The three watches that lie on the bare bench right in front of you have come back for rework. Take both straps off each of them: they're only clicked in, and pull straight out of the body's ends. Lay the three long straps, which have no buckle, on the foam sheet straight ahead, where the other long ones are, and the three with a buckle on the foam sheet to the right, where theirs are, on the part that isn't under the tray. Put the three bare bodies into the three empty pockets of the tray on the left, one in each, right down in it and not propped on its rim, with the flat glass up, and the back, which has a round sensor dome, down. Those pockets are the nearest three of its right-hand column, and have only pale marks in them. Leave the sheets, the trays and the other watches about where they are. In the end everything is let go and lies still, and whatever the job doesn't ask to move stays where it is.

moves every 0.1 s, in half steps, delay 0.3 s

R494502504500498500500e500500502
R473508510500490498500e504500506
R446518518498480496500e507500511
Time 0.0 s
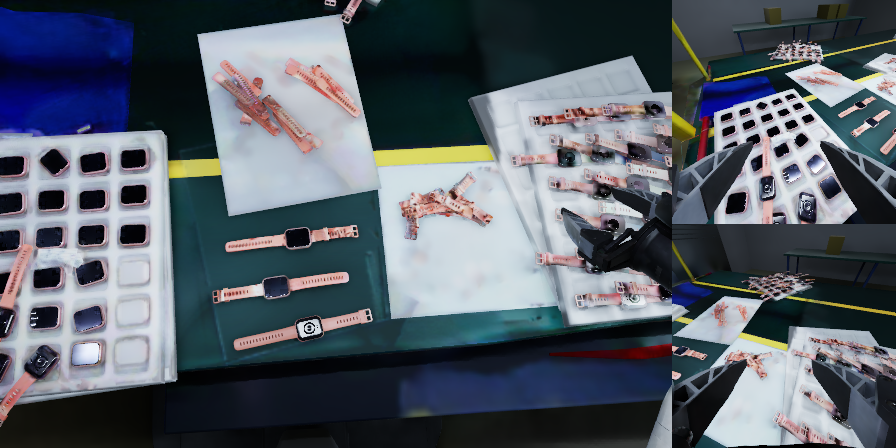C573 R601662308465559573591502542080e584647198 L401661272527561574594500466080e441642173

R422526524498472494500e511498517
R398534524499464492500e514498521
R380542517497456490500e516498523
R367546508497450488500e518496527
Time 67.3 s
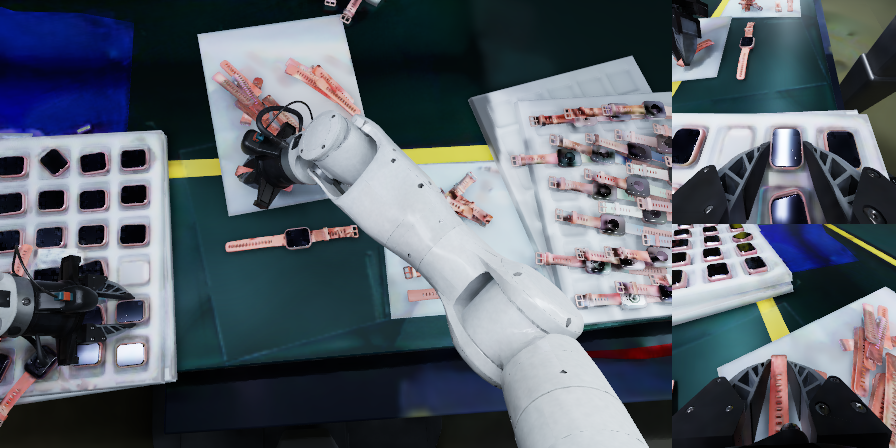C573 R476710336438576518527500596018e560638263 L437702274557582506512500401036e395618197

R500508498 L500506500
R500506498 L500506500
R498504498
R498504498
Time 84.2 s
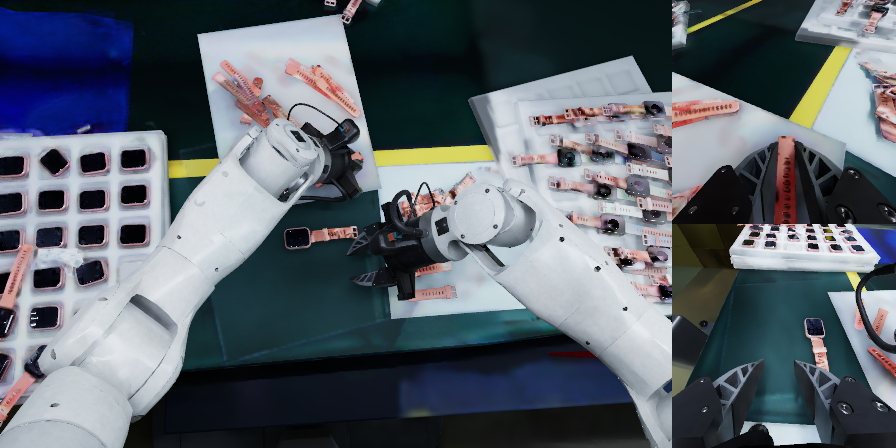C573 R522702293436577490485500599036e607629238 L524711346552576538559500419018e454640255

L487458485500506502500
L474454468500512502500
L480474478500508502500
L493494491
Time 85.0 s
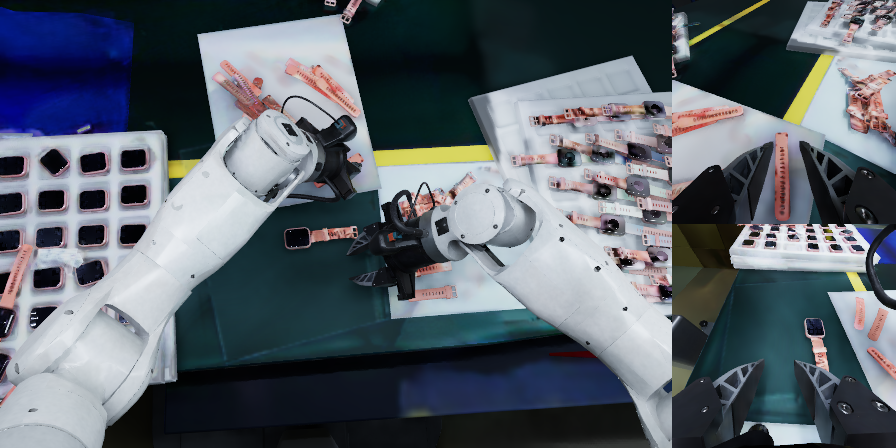C573 R522702293436577490485500599036e607629238 L522702342553577535555500416031e447640253

L487502491500504500500e485502493
L463506463502516500500e454506478
L432514425502532502500e415506457
L409520385500542506500e394500442
L404520364497546510500e393490436
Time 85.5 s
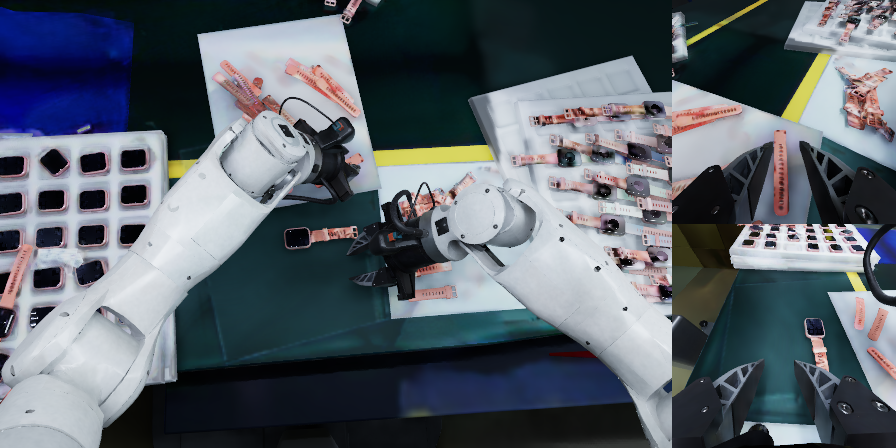C573 R522702293436577490485500599036e607629238 L519703338555577532550501413031e441640250

L418516367495544512500e410484443
L445508408495530510500e443486462
L479502460498512504500e477492484
L499500492
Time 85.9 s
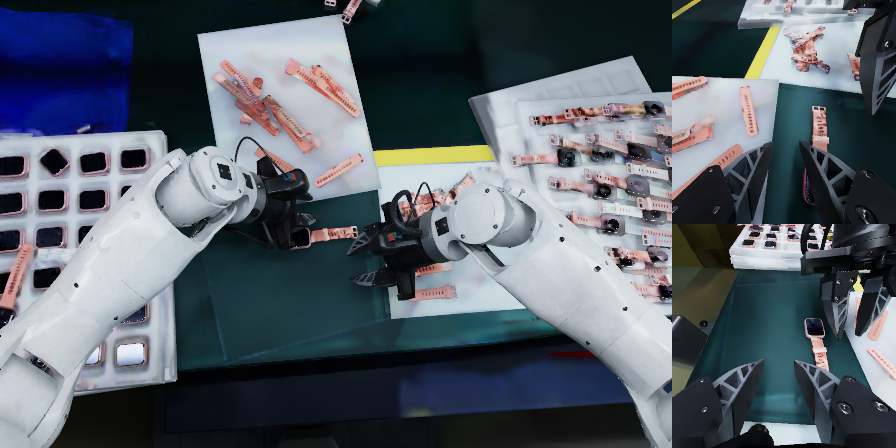C573 R522702293436577490485500599036e607629238 L501706313558581512520501402031e424640241

hold
hold
hold
R493504512e491506507
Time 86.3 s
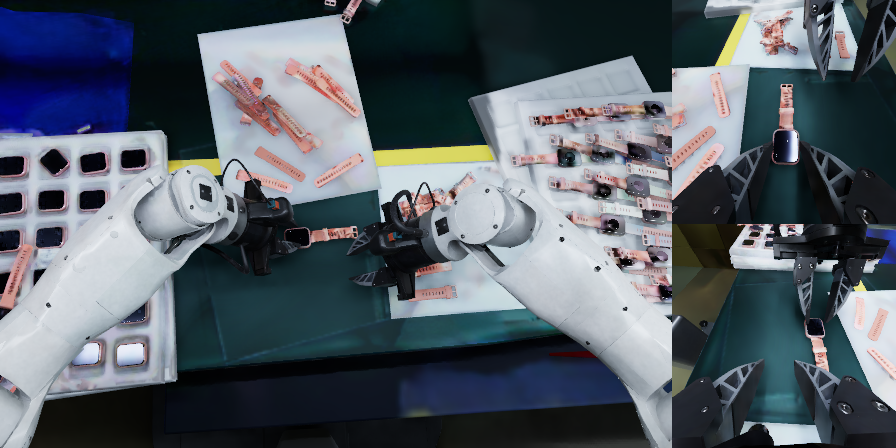C573 R522702293436577490485500599036e605630239 L498707307557582508515500401031e419638238

R479512537e470520524
R459518565502502500500e444532544
R440516576e428534555
R435510567e428528555
R448504544e445516540
R472500520e472506520
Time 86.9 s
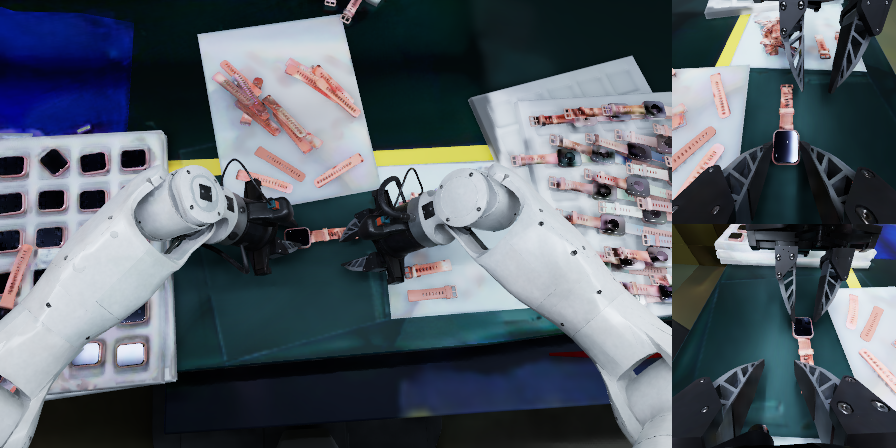C573 R517706303437577491485500599036e599634244 L498707308557582508515500401031e419638238

R494500506
hold
hold
hold
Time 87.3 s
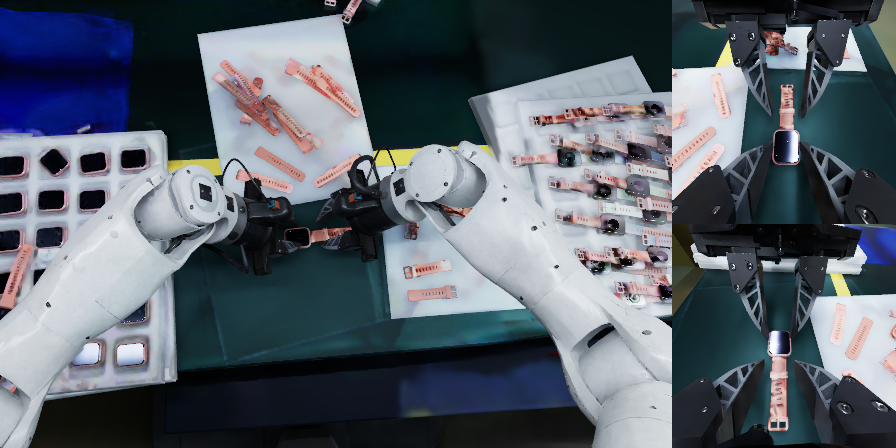C573 R510707308436577491485499599036e591636250 L498707308557582508515500401031e419638238

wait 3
R500502500 L500502500500500500522
R498504500 L500504500500500500522
R498506500498502500500 L502506500500500500512
R496508498 L502508500
R494508498 L504506498500502500500
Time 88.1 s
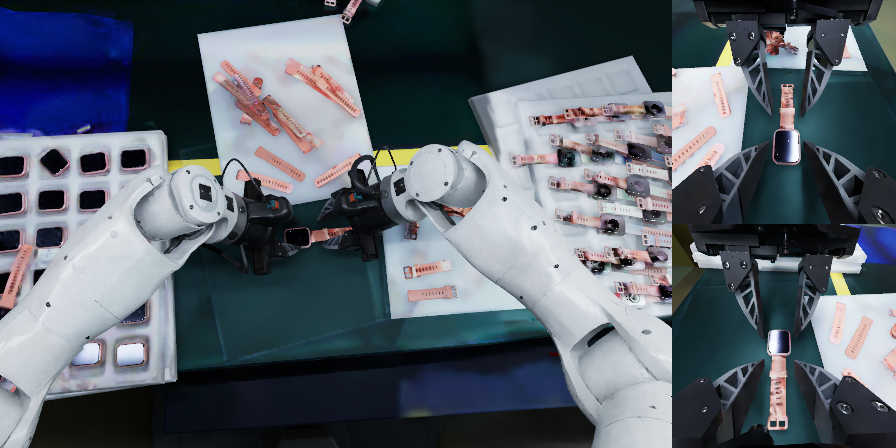C573 R510707309436577491486499599036e591636250 L498707308557582508515500401051e419638238

R494508498 L504506498
R494508496500502500500 L506506500
R496508498 L504506500
R496508496 L504506500
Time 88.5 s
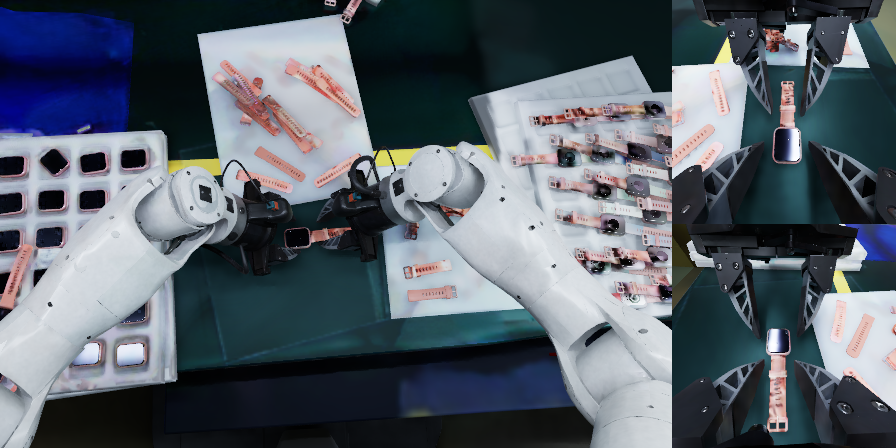C573 R510708309436577491486500599036e590637250 L498708308557582508514500401052e419639238

R496508498 L504506500
R496510496 L504508498
R496510496 L504508498
R496508498 L504508498
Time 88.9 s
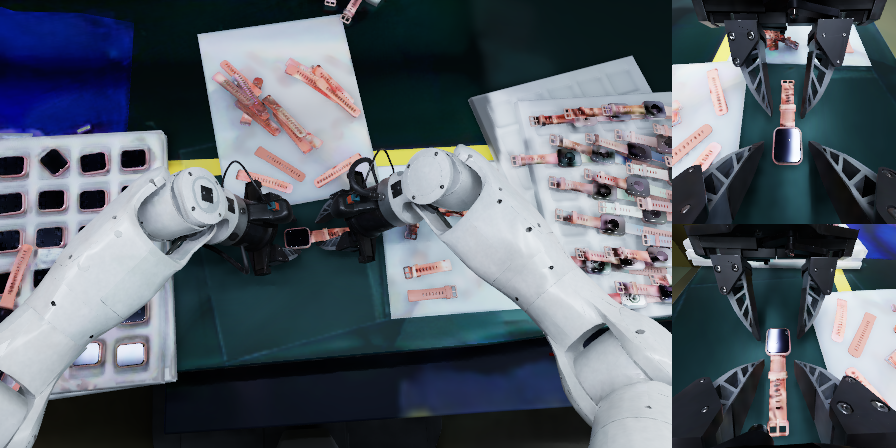C573 R510709309436577492487500599036e590637250 L498710308557582508514500401052e420639238

R494508498 L504508498
R494508498 L504508498
R496508498 L504508498
R496508498 L504506498
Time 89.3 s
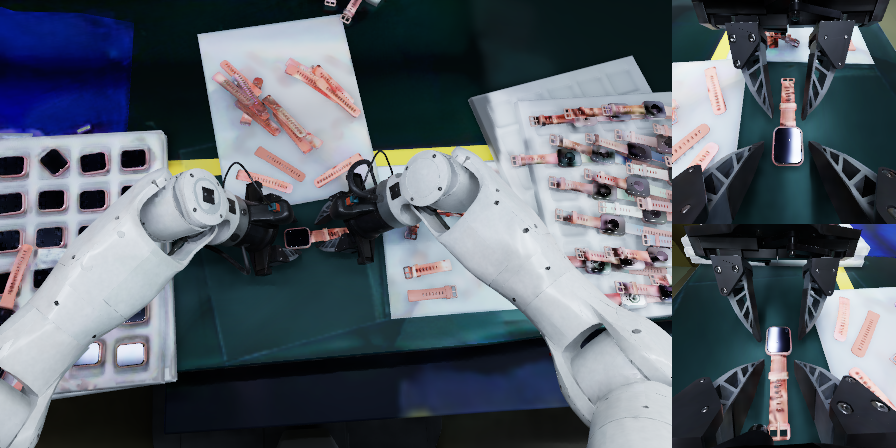C573 R509711308436577492487500599036e589638250 L498711308557582508514500401052e421639238

R496506498 L504504498
R496504498 L504502496
R498504498 L504502496
L504502498
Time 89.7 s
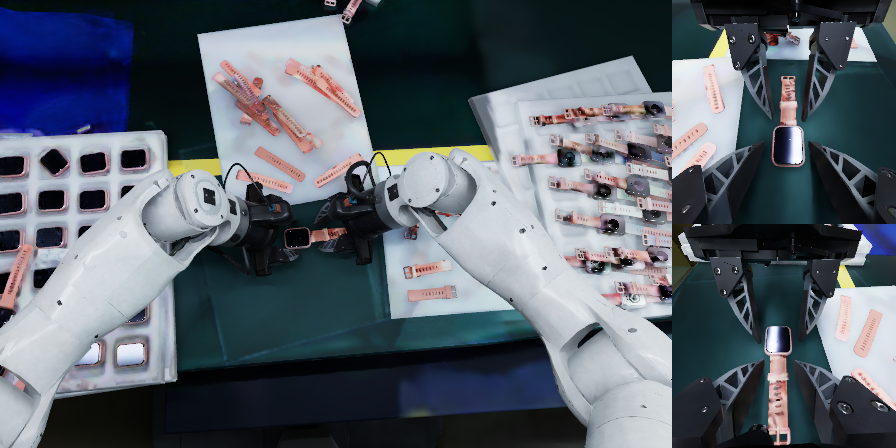C573 R509712308436577492487500599036e589638250 L498712308556582508514500401052e421639238

L504500498
hold
hold
hold
R500500500500500500463 L502500500500502500460
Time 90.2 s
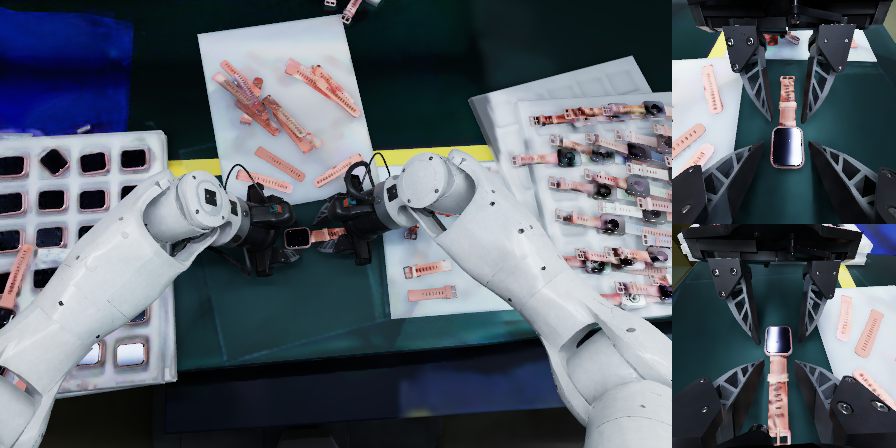C573 R508712308436577492487500599036e589638250 L499712308557582508514500401052e421640238

R500500500500500500463 L502500500500502500460
R500500500500500500478 L500500502500500500461
R500500500500500500483 L498500502500500500464
R500500500500500500483 L500500502500500500464
R500500500500500500483 L500500502500500500464
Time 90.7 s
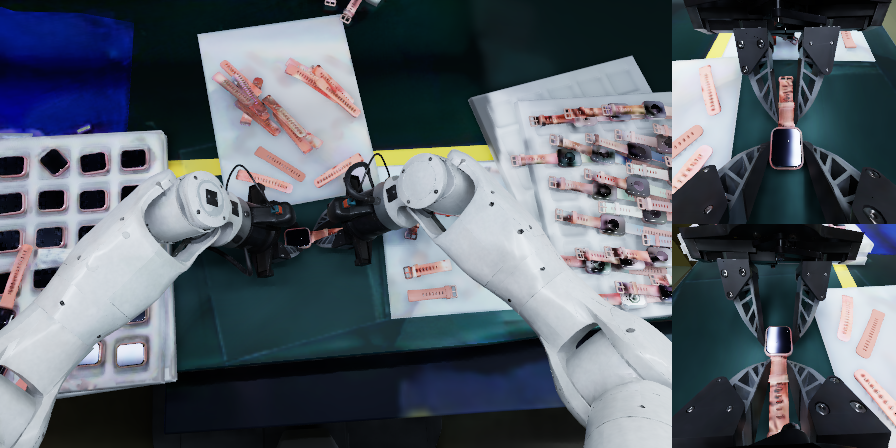C573 R508712308436577492487500599017e589638250 L499712308557582508513500401036e421640238

R510500501 L490500499
R518500501 L480500498
R518486501 L482486499
R518476503 L486474501
R530458500 L470450494
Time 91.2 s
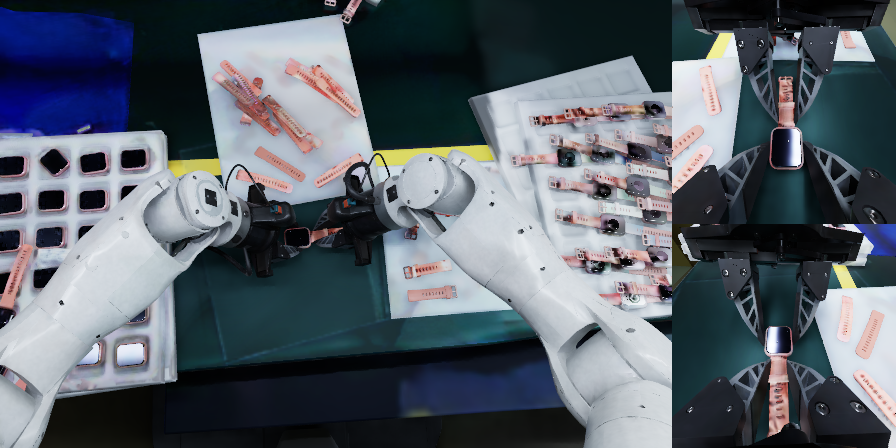C573 R508712308436576492487500599017e589638250 L499712308557582507513500401036e421639238

R548446498500498500490 L447434486
R564444499 L429432483
R564446499500498498490 L433432481
R540468499 L461460489
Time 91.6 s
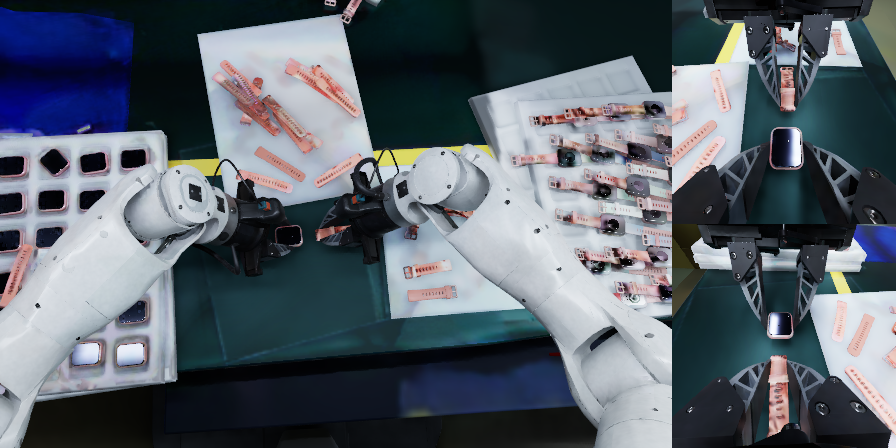C573 R512706308436576491486500599017e593636249 L493705307557582507513500401036e416637237

R518490503 L488488497
R504496500 L502500494
R502498500 L500500496
L500500496
